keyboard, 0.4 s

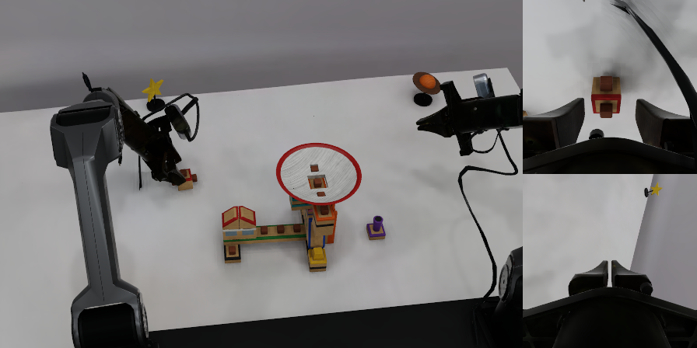R 318 879 949, -69 58 44, -35 -80 49, 4. L -178 998 940, 48 87 12, -24 -1 97, 53. Camera 1047, 0 73 68, 100 0 0

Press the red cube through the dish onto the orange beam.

R> x1 L> d3 f10
